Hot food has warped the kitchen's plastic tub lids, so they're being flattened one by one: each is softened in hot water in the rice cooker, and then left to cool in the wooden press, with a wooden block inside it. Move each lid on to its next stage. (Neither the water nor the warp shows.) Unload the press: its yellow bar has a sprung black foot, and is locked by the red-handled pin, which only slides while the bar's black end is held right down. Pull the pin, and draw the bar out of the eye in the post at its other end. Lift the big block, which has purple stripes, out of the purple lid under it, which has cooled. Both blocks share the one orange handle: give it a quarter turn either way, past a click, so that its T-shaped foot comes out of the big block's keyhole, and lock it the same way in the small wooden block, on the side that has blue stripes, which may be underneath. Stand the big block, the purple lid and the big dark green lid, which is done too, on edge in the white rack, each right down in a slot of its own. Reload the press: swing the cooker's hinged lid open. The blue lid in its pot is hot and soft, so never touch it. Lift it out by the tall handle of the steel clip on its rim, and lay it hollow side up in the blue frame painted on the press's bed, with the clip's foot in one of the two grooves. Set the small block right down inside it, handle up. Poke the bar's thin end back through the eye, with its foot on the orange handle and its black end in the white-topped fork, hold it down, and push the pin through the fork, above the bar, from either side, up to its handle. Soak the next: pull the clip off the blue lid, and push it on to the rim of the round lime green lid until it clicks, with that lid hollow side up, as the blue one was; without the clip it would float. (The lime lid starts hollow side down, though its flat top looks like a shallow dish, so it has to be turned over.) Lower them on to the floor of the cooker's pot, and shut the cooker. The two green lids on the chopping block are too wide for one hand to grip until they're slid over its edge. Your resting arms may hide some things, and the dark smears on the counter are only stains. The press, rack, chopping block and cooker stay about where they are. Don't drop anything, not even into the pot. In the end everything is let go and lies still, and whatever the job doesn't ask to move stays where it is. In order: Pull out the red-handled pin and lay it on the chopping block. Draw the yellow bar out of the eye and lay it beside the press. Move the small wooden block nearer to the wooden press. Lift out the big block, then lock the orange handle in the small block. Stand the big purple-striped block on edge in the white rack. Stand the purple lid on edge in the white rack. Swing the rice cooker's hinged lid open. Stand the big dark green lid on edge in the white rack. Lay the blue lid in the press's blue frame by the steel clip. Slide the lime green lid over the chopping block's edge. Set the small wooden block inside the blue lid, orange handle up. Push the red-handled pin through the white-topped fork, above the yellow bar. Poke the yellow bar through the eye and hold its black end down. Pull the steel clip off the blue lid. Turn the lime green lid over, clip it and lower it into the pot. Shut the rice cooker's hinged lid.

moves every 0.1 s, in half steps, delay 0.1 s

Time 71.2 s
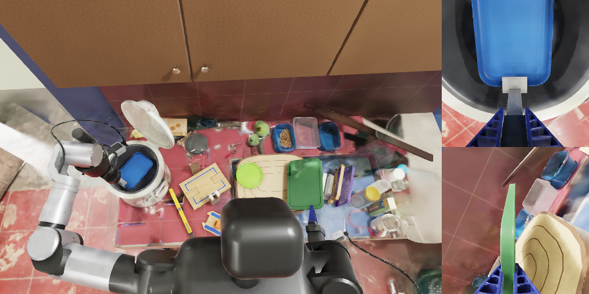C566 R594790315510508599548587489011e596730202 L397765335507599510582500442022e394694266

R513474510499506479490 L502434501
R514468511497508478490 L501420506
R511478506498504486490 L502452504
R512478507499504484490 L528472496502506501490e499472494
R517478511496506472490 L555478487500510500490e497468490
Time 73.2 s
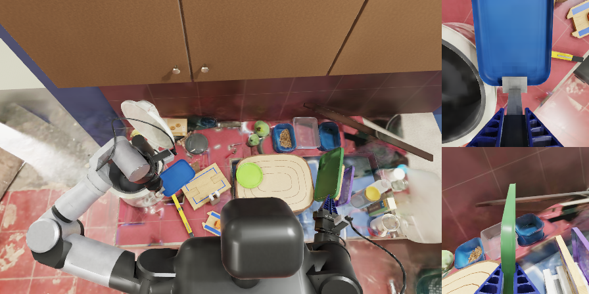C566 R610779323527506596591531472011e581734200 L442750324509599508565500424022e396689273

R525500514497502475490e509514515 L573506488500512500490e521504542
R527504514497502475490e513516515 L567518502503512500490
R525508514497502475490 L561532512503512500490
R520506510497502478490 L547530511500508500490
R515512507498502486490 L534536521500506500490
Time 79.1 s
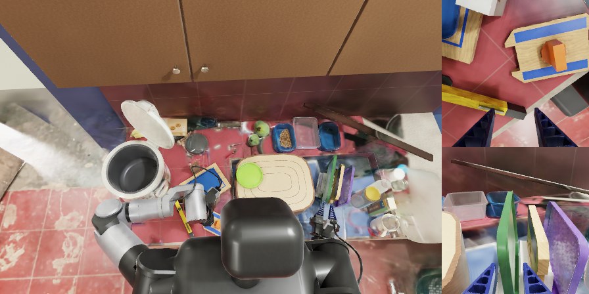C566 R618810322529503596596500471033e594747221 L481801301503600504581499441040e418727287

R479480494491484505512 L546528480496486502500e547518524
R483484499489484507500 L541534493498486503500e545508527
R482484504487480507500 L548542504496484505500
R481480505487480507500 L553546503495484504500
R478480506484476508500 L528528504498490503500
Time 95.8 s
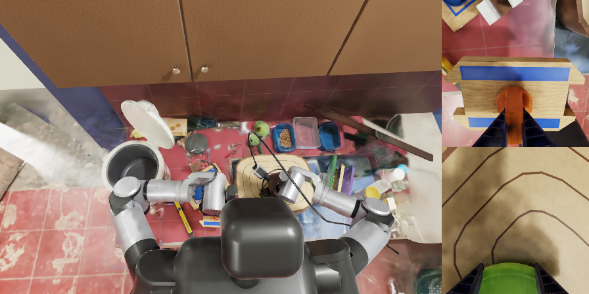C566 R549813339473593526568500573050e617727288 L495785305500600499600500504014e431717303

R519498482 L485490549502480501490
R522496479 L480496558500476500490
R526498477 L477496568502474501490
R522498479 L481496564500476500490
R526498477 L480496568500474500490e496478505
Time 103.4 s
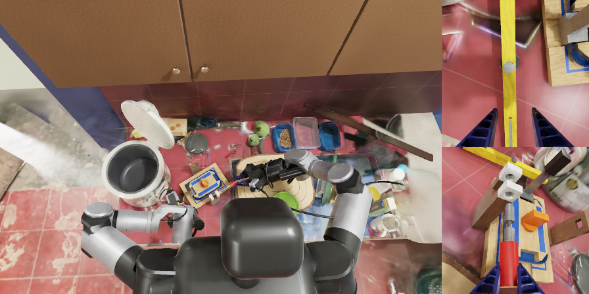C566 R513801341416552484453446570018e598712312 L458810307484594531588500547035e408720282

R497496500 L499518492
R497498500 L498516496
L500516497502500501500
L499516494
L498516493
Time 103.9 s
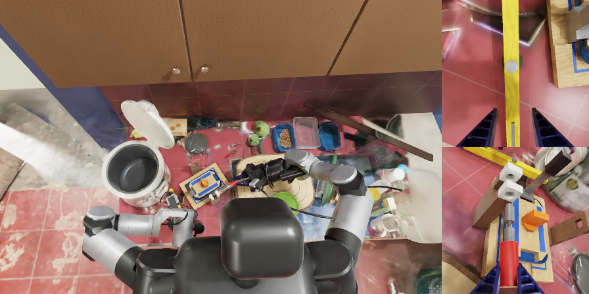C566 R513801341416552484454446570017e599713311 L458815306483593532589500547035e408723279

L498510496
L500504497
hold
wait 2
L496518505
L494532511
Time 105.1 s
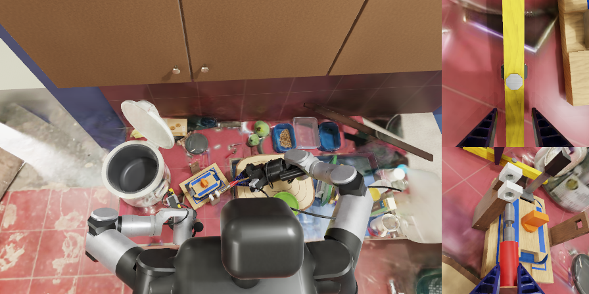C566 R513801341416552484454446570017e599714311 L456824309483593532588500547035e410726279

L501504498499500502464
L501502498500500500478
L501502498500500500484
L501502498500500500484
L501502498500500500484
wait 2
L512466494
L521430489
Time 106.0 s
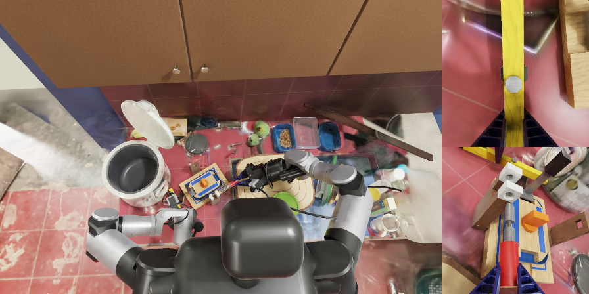C566 R513801341416552484454446570017e599714311 L456823308482593532588501547016e410725279

L524398498495500496490
L517388501492498494490e481458511
L516382512495498494490e483456512
L518386509493496492490
L529404528495498494490
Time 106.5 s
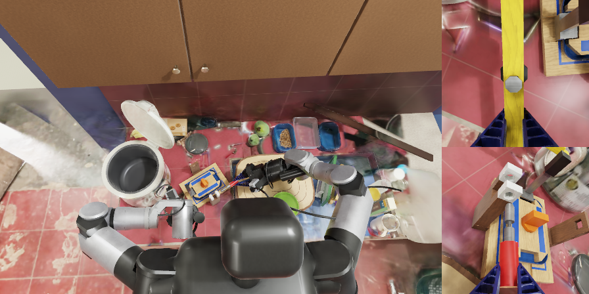C566 R513801341416552484454446570017e599714311 L460798306485596524587501549016e408717283

L542420540496498495490
L552452548496498495490
L554474555495496496490e545484556
L551486552494496498490e547480554
L551488555497498498490
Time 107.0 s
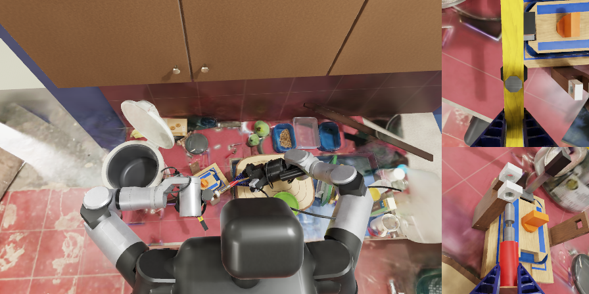C566 R513801341416552484454446570017e599714311 L472784316489598518586500552016e414711294

L552492550495498496490
L554494552495496496490
L537494537e535482530
L527514531497498498490e527486521
L521530532494498498490
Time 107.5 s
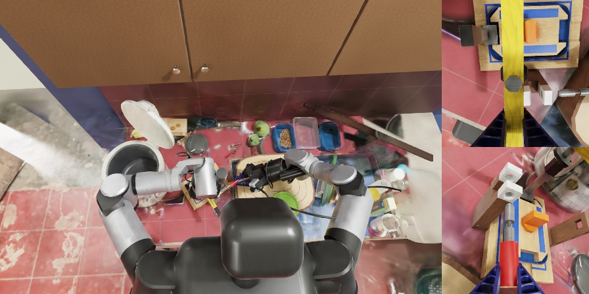C566 R513801341416552484454446570017e599714311 L484783327492599514585500553016e425709303

L521532529492496497490
L516522522495496496490
L507522513
L504524505497500500490
L502522501
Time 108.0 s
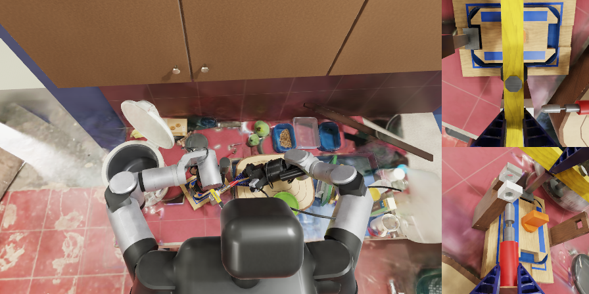C566 R513801341416552484454446570017e599714311 L487790332494599510584500555016e430711305

L500518503
L502516501498500499490
L502516501
L502514501
L502514501
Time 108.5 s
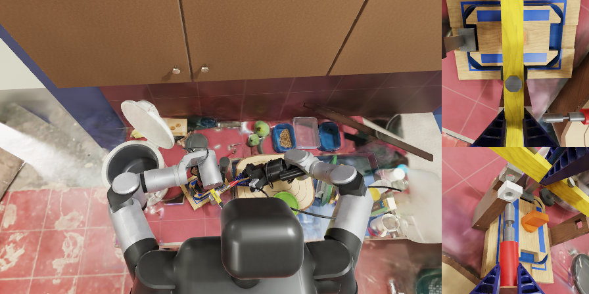C566 R513801341416552484454446570017e599714311 L487794333494599509584500555016e431713305

L502510501
L500504500
hold
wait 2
L500506500498500499490
L500512500
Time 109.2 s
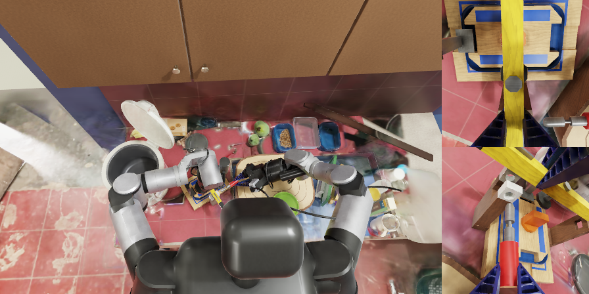C566 R513801341416552484454446570017e599714311 L487796333494599509584500555016e431714305

L500516500
L500516500
L500516500
L500518500
L500520500
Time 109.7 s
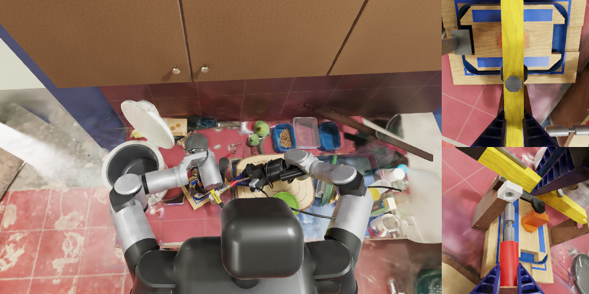C566 R513801341416552484454446570017e599714311 L487799333495600508583500555016e432716304

L498520499
L496512505
L493504512
L489502517
L488500519
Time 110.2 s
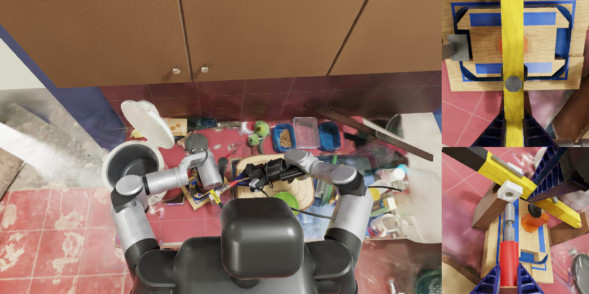C566 R513801341416552484454446570017e599714311 L486803335494600508584500555016e432717304

L488500519
L487498520
L492504514505498504490
L497510508511498506490
L498516503512500507490
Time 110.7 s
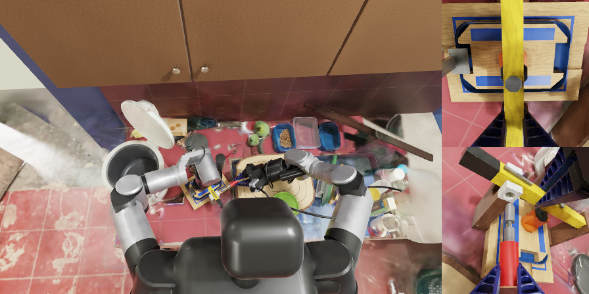C566 R513801341416552484454446570017e599714311 L484804338493599510583500556016e432717304

L496518502511500509490
L496518502509500507490
L496516499508500506490
L496514499506500505490
L497514498506500505490
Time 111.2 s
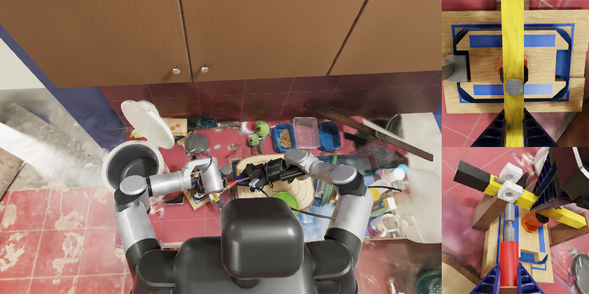C566 R513801341416552484454446570017e599714311 L484807339488598518583500555016e434719304

L495516496508500506490
L495516496506500505490
L496514495
L496512495
L496510495
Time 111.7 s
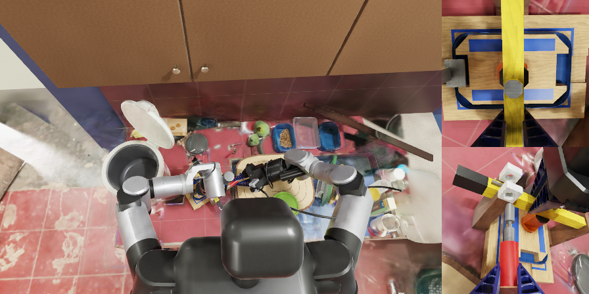C566 R513801341416552484454446570017e599714311 L484808339485596523583499555016e435720304

L496510495
L496510495
L496510495
L496510495
L496510495
L496510495
L496510495
L496510495
L496510495
L496510495
R497502498 L496510495
R494504495 L496510495
R491504493499500502490 L496510495
R489502491 L496510495
R486500492 L496510495
R483498489 L496510495
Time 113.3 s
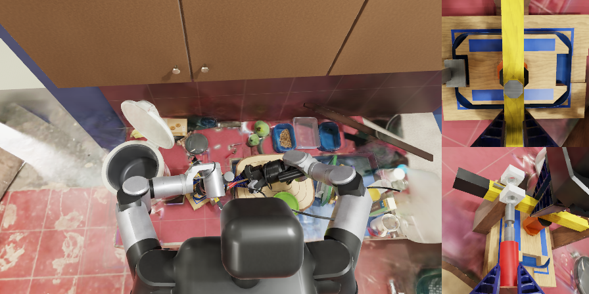C566 R511802340416551484454446570017e599715311 L484808339485596523583499555016e435720304

R480498487 L496510495
R478498486e501510496 L496510495
R472494478e498512496 L496510495
R465492473496496505490 L496510495
R460490467495494506490 L496510495
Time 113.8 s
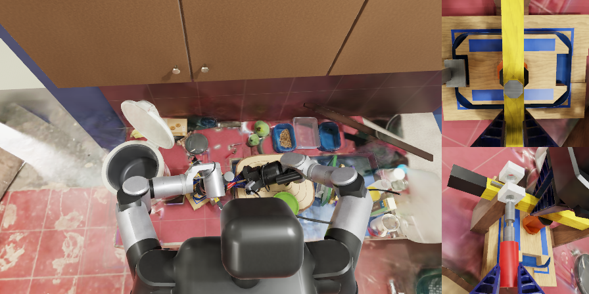C566 R510803340416553487454446571018e599715310 L484808339485596523583499555016e435720304

R454488462495494506490 L496510495
R452486458495494506490 L499508494
R452484455494492508490 L501508496
R451482452494490508490 L504508495
R450482451494490508490 L505508496
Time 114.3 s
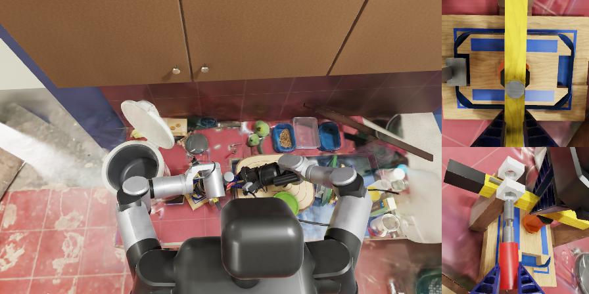C566 R508804340417555489455446571018e599715310 L483809339484596523583501556016e435720304

R446480448494490508490 L505506496
R445480447493490509490 L507506498
R446478445493488509490 L508506496
R452478448493488509490 L511506499
R454476449493488512490 L511506499
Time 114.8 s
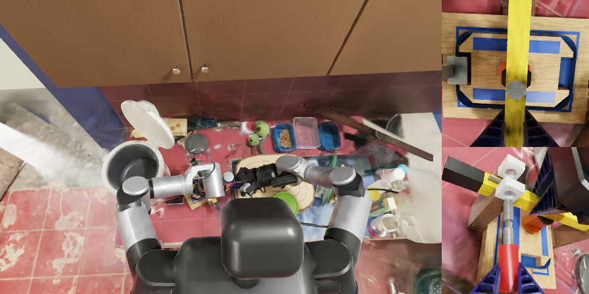C566 R506805339417555490455446571018e598715311 L482809338483596523583502556017e434720304

R454478449493488512490 L511506499
R455478450491488511490 L511506499
R500500500500500500490 L513504500
R500500500500500500490 L513504500
R506498502 L513504500
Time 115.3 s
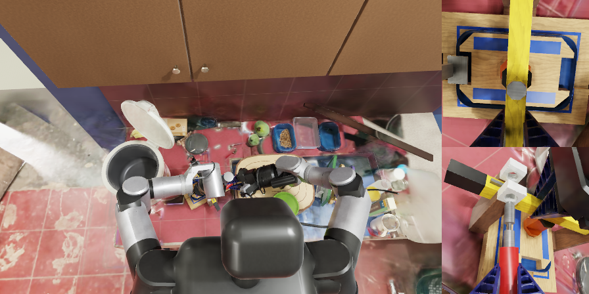C566 R506804338417555489455445571017e598716310 L482809338483596523583502556017e434720303

R506498502 L513504500
R503500502 L513504500
L513504500
L513504500
R509492502504508495490 L513504500
R516486502507516488490 L513504500
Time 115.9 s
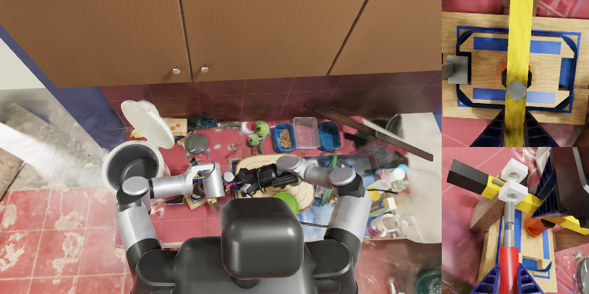C566 R507804339417555490455445571017e599715310 L482809338483596523583502556017e434720303

R515482494508516486490 L513504500
R513480490508514486490 L513504500
R506488489503508492490 L513504500
R496494489 L513504500
R493500492 L513504500
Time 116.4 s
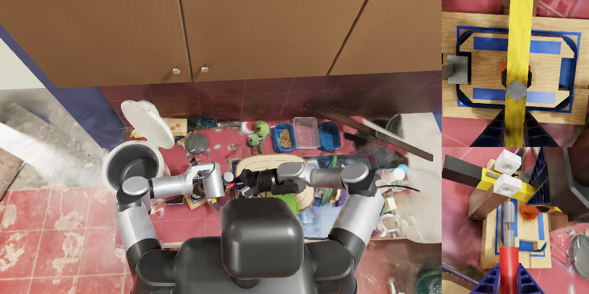C566 R510801338422563503459445573017e605707310 L482809338483596523583502556017e434720303

R492502494 L513504500
R492500494 L513504500
R492500494 L513504500
R495500496 L513504500
R497500498 L513504500
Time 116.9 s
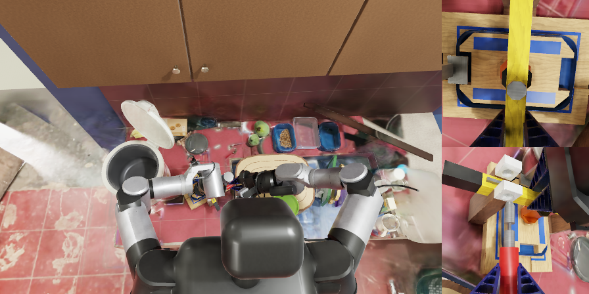C566 R508801337422563504459445573017e604707311 L482809338483596523583502556017e434720303

L513504500
L513504500
L513504500
L513504500
L513504500
L513504500
L513504500
L513504500
L513504500
L513504500
L513504500
R501498496 L513504500
R502498494501500498490 L513504500
R498498493 L513504500
R494498495 L513504500
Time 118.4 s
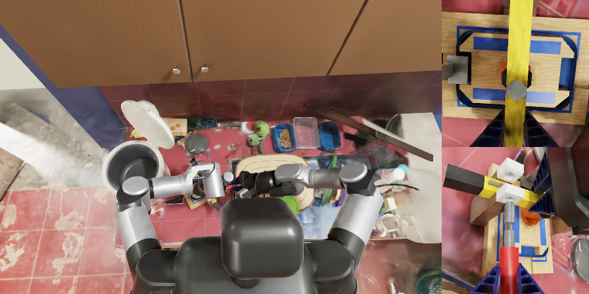C566 R508801337423563504459446573018e604706311 L482809338483596523583502556017e434720303

R492498494 L513504500
R492498494 L513504500
R491500493 L513504500
R491500493 L513504500
R491500493 L513504500
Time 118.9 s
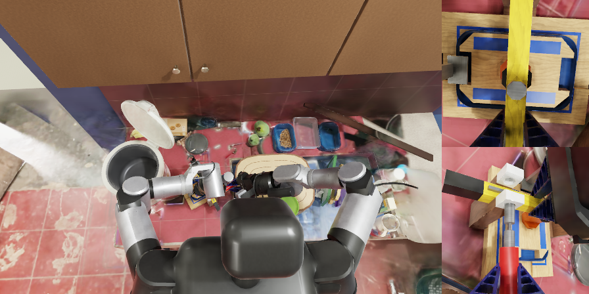C566 R506801336423564504459445573018e603706311 L482809338483596523583502556017e434720303

R489498491 L513504500
R491498493 L513504500
L513504500
L513504500
L513504500
L513504500
L513504500
L513504500
L513504500
L513504500
L513504500
L513504500
L513504500
L513504500
R495500496 L513504500
R489500494 L513504500
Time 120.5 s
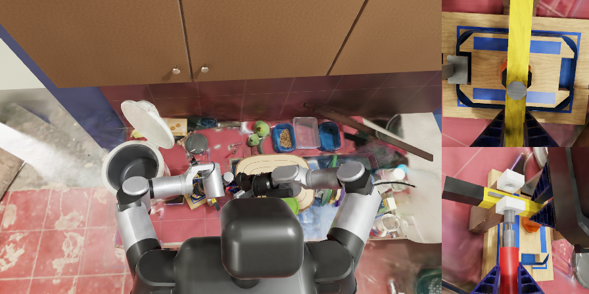C566 R505801335423564504459445573018e602706312 L482809338483596523583502556017e434720303

R488500493 L513504500
R488500493 L513504500
R488500493 L513504500
R488500493 L513504500
R489500494 L513504500
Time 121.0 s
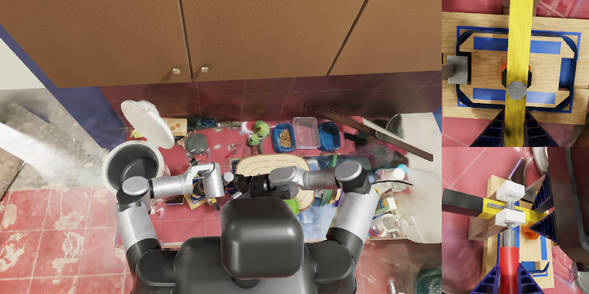C566 R502801333423563504459446573018e601707313 L482809338483596523583502556017e434720303

R489500494 L513504500
R489500494 L513504500
R489500494 L513504500
R488500493 L513504500
R488500493 L513504500
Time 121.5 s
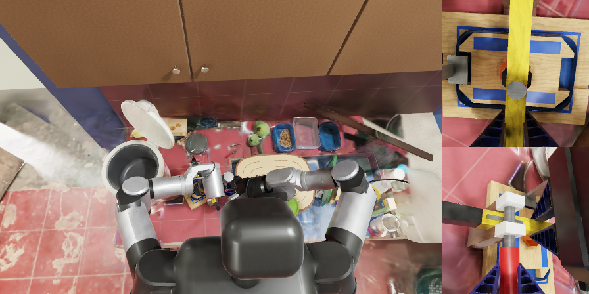C566 R499801331423563504459446573018e599707313 L482809338483596523583502556017e434720303

R488500493 L513504500
R489500494 L513504500
R494500495 L513504500
L513504500
L513504500
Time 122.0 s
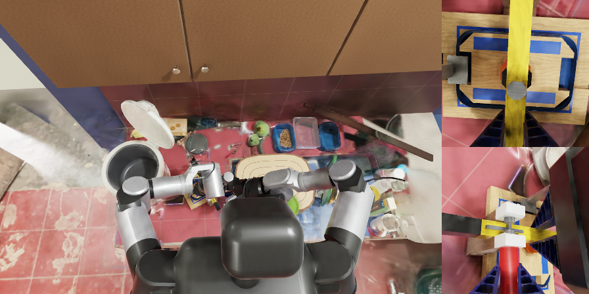C566 R497801330423563504459445573018e598708314 L482809338483596523583502556017e434720303

L513504500
L513504500
L513504500
L513504500
L513504500
L513504500
L513504500
L513504500
L513504500
L513504500
L508500499495508494490
L501496498490516490490
R498498499500500500514 L501494498493510492516
R498498499500500500514 L502498501500502497516
R500500500500500500511 L500500500500500500513
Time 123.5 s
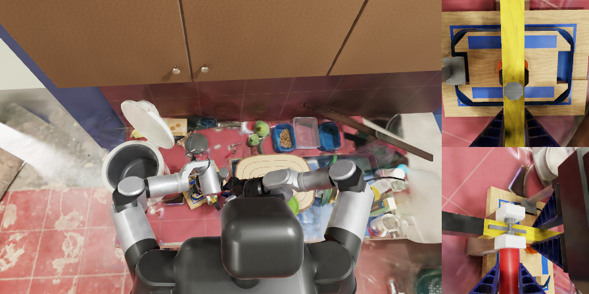C566 R496801329423563503459446573024e597708314 L482808338489597519587500550024e432719303

R507502511
R507502511
R507504511
R507504511
R507502511 L499470494
R507502511 L499442489
R507502511 L503426490
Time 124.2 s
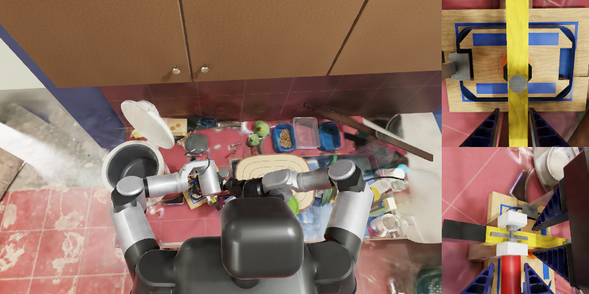C566 R496800329422563503458446573030e598707314 L482803336488598519586501550031e430716303

R507502511 L501454493
R530486511 L495462491501510498515
R551468509500504497500 L485454483498516499515
R543470500492514497514 L478462486498528499508
R526478492488522496514 L474480485498536499500
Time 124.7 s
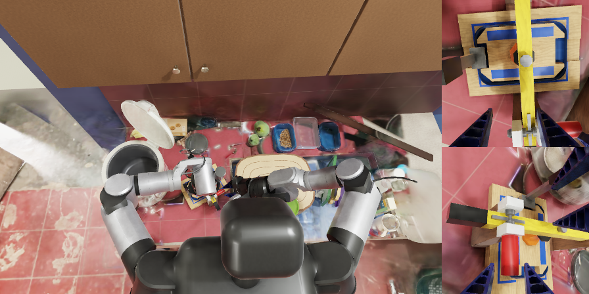C566 R502797330423564505460447575033e601703313 L480792333490598519591501542045e425710302

R516486489486526495508 L471492482497536498500e458490472
R510488490485530493500 L470494479496536499500e459492471
R507490488482532494500 L471492482496534499500
R506490489482534494500 L472490484497536498500
R507492491483532492500e506510495 L471492482497536498500
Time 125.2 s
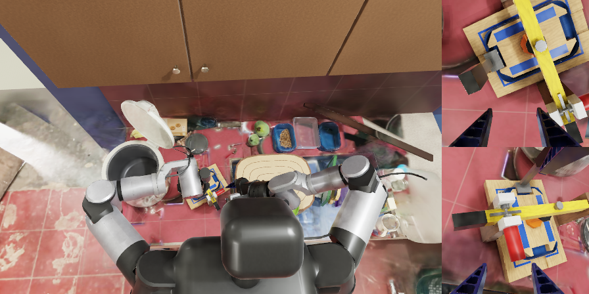C566 R506794328430570515481461590044e603698313 L472790329497598518600501509045e415705296

R503490490482532494500e508518493 L471492482497534498500
R503488490481534495500 L471492482497534498500
R503488490482532494500 L471492482496536499500
R501488488484532495500 L473496486496536499500
R501488493484532495500e492518501 L473500489498534499500
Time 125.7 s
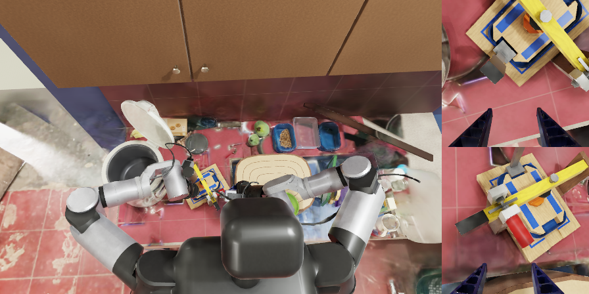C566 R508791325442578524511479597044e601700314 L463787325505599514596499471045e406699289

R500492487484534495500e489526501 L475504493498534499500
R496494489485534496500 L479506494498536499500
R492498484485534496500 L480510502500534500500
R493500487487534497500 L482516504500534500500
R488502483488534499500 L485520509500534500500
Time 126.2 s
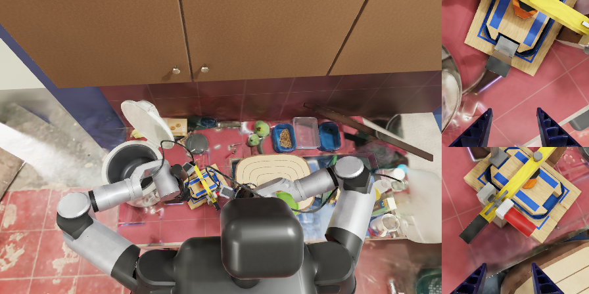C566 R508791322454584529541491591044e595705315 L458789324510599511581499441045e403697285

R487506485490536497500 L486522512500534500500
R479510481491536498500 L491526515501534498500e501522498
R478514483493538499500e452558493 L494530518501534498500e504526501
R475516483494538501500e449564488 L496532522503534500500
R474516482494540501500 L497530523503534500500
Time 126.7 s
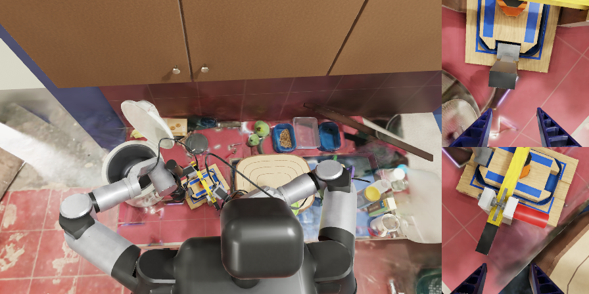C566 R503794317467587535569497572044e583716315 L456796329513599509556500417045e403700285

R475518483494538501500 L497520513501520498500
R474518485494536501500 L499506504
R480526497496528499500
R484530505497518500500
R493526509500510500500
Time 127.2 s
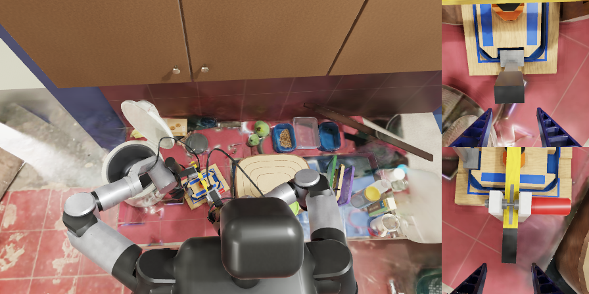C566 R497798313476589539585500552044e571726312 L455798330514599508549500413045e404702286

R497522508
R498520509
R498518509
R498516509
R499516507
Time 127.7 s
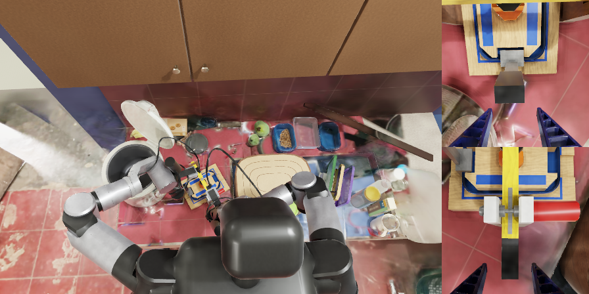C566 R496803315477589539587501550044e570728311 L455798330514599508549500413045e404702286

R499516507
R498516506
R499512507
R502506504
R503502502
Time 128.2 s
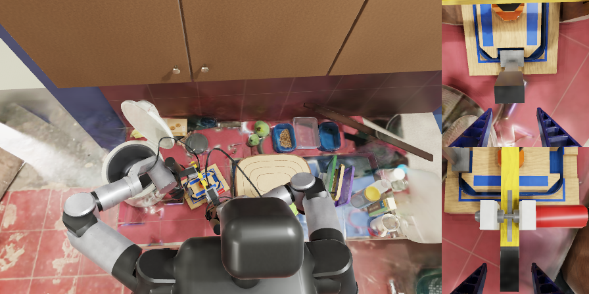C566 R495806316477589539587500550044e569729310 L455798330514599508549500413045e405702286

hold
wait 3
R502502501500502500460 L523496516
R502502501500500500460 L545494533
R499500502500500500471 L538510529
R499500502500500500486 L513530513
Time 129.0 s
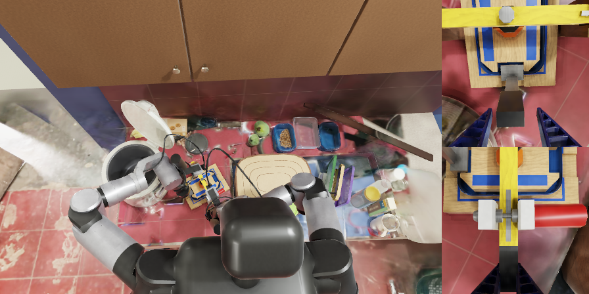C566 R495806316477589539587500549016e570729310 L461798334515599508549500413045e407704289

R500500503500500500486 L500532503
R500500503500500500486 L503524500
L500512503499498502460
L500506500499498502460
L498502499500500500469
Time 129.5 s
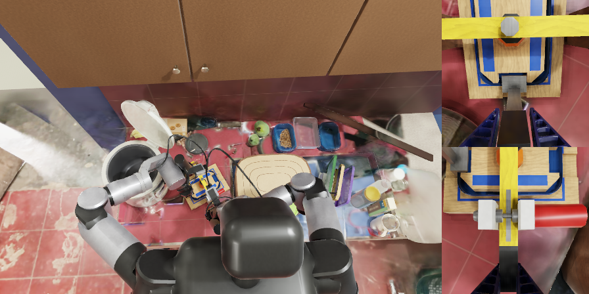C566 R495806316477589539587501550016e570729310 L462803335514599508550500413022e410707291

L498500499500500500478
L500500500500500500478
L500502500499500502478
hold
hold
L489500494
